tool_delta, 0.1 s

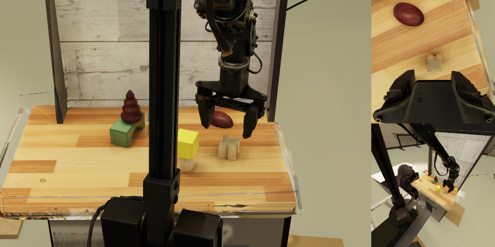R 59 460 651, -2 100 -1, 93 1 -37, 51. Camera 522, 0 58 82, 100 0 0

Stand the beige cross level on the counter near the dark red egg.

R502500474498503501501
